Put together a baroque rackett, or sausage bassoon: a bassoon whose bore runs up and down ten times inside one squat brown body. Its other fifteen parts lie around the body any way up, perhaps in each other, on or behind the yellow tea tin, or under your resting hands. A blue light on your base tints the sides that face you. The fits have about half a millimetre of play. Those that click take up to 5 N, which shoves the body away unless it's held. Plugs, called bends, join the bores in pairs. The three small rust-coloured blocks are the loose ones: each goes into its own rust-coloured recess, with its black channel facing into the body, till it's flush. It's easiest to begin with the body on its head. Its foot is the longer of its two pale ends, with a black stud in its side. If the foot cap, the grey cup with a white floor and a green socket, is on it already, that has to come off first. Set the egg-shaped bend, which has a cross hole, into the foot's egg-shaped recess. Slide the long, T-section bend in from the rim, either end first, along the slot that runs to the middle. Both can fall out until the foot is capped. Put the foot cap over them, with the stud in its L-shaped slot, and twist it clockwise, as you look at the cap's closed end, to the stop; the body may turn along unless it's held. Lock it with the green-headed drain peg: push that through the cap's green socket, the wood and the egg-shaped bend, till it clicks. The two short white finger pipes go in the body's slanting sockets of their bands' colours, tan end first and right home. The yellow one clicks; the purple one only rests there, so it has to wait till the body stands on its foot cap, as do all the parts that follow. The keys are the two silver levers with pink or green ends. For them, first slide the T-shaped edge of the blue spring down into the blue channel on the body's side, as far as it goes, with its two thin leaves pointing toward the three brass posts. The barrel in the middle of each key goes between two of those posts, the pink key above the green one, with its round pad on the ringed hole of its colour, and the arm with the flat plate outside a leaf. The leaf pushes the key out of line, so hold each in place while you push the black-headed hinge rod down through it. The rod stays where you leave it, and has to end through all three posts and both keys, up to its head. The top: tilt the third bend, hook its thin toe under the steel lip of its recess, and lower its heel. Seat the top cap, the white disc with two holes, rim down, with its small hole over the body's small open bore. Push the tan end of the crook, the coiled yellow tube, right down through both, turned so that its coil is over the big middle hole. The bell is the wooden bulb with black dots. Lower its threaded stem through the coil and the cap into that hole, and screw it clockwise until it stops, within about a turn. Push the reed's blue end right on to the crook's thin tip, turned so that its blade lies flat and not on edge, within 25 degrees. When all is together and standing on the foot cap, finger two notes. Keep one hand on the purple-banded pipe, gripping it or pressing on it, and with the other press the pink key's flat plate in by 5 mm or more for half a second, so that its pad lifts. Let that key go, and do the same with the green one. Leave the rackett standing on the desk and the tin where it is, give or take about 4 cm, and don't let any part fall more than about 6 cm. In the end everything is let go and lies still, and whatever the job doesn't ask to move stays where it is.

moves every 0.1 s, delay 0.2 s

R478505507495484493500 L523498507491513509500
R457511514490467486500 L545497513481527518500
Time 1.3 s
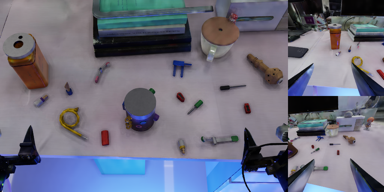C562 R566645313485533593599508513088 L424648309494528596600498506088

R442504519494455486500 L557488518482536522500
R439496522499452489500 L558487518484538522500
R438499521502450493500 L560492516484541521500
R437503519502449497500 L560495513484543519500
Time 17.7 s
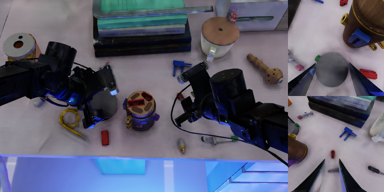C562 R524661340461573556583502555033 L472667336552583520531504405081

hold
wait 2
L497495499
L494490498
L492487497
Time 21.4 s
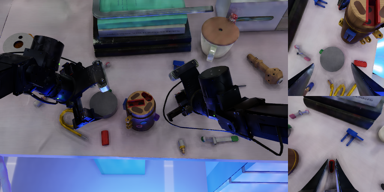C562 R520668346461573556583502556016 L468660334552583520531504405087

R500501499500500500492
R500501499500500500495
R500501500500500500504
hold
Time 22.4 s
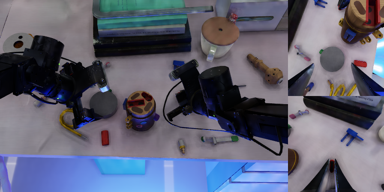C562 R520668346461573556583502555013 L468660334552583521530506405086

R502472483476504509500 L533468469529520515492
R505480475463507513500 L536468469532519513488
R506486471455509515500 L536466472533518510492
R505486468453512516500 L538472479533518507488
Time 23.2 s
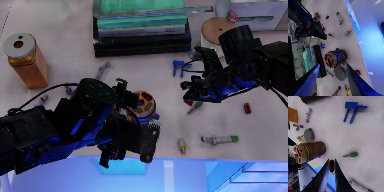C562 R524654334444583504582555514014 L497636312555568549473570433059

R502480469454520516500 L545492496539527502492
R502478471454522516500 L546493496540525501489
R502476473455522516500 L546491495541524500492
R502476474455523516500 L529491497527514499500
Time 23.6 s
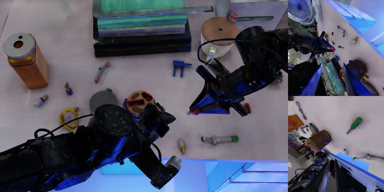C562 R526650323427565478567562459014 L513634309572548550455587482046

R502477475455523516500 L511491501513505498500
R500483484471515511500 L502495503505500499500
R498488494488507505500 L500499502
R498491499497502502500 L500500502
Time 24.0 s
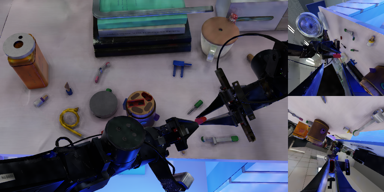C562 R528645313411537473540538417014 L523632307581534547454588516040

R499493499 L500500503
R499494499 L500500502
R499494499
R499495500
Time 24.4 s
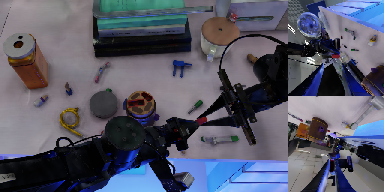C562 R528644313409533475537534413014 L523631307582533548455588517040

R499497500
hold
hold
hold
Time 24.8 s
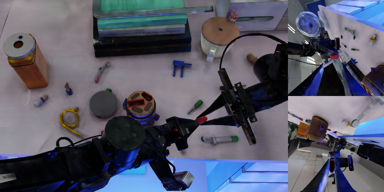C562 R527643313409532475536533413014 L523632308581533548455587517040

hold
L506504505
L512508509499501499500
L513506509
L512501507
L510498505
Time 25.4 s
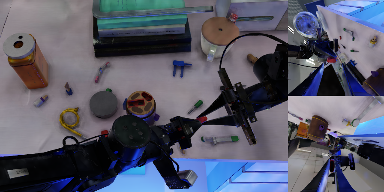C562 R527643312409532475536533413014 L525635309581534548454587516040

L508499504
L506498503
L505498502
L503497501500501499494
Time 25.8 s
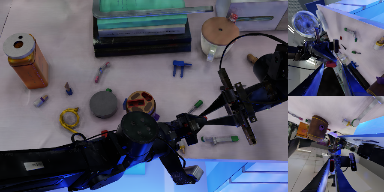C562 R527643312409532475536533413014 L528636311581533548454587516040

L502497500500501499494
L501497500500501499487
L501497500500501499487
L501498500500501499487
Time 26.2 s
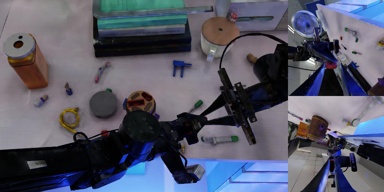C562 R527643312409532475536533413014 L529636312581533548455588516032

L501499500500501500487
L501499500500501500494
L501499499500500500494
L500499499500500500494
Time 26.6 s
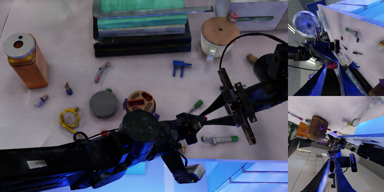C562 R527643313409532475536533413014 L529635312582533547455588517026

L500500500500500500504
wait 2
R501500499501500500514
R501500499501500500512
R502500500500500500507
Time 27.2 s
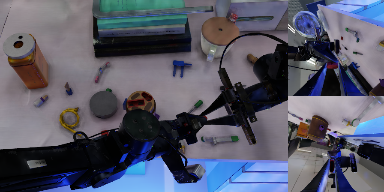C562 R527643313409532475536533413015 L529635312582533547455588517026

R504500501
R511497503 L499500500
R517495504
R516496501502498498500
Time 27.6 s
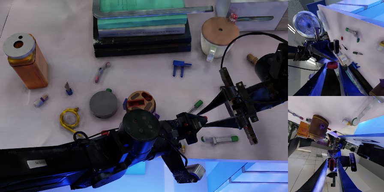C562 R528642313408532475535534413024 L529635312582533547455588517026

R513497497504496497500
R506501494518487493505 L492501502501498500500
R501503494530479489505 L486502505502497501500
R497504494539475488507 L489501505502497501500
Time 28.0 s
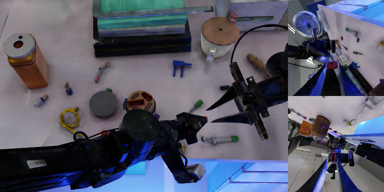C562 R533639314410534474538538416025 L529635311582533547455588517026

R497506496541475488505 L495498504
R500507499527485492500 L487500509488492499500
R502506502511494496500 L476502516475485500500
R504506502502499497500 L476504517463479500500
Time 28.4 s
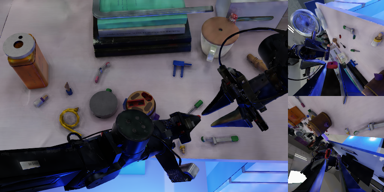C562 R531638312423557471563562454032 L525636313580534549454588514026

R503504501 L482506511458476500500
R503504501 L484510507456472500500
R503503501 L482511507457469501500
R502502501 L480513508459467503500
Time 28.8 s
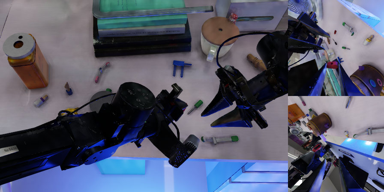C562 R531639312425560472566563459032 L519635319568554550458584466026

R501502501 L479512509461465503500
L479511508463462504500
L479511507465461505500
L479510506467460507500
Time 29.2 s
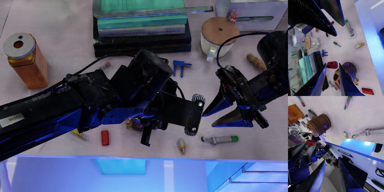C562 R531640312426561472566563459032 L513636323548577541483554418026

L479509505469458509500
L480508503471457510500
L480508501473456512500
L480507500476456514500
